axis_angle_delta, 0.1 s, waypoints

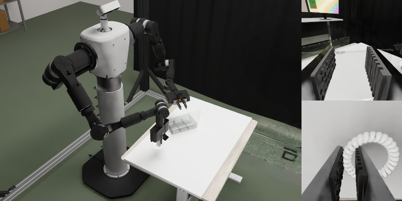R 493 -146 62, 0 0 -100, 1 -100 0, 11. L 507 102 186, 75 -66 -6, -66 -75 1, 31. Camera 1209 -1303 1300, -46 68 -56, 83 56 0

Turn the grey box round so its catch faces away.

right position: 1.5 -3.0 1.9; rotation: -0.63 -0.77 0.08 0.2; gripper: 0.5
left position: -0.1 0.0 -0.2; rotation: 0.70 0.69 -0.18 0.7; gripper: 3.0
